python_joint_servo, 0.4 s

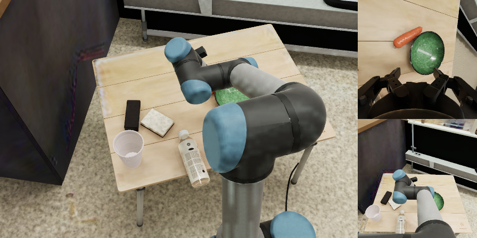R joints -184 -73 110 -127 -119 2, 539 -20 136, -3 -48 -88, -10 -87 48, 85. Camera -150 356 1171, 51 -18 -84, -33 -94 0
arm.servo_j([-3.208, -1.270, 1.919, -2.224, -2.071, 0.042])
arm.gripper.move(0.085)

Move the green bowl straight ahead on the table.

arm.servo_j([-3.158, -1.164, 1.909, -2.315, -2.144, 0.007])
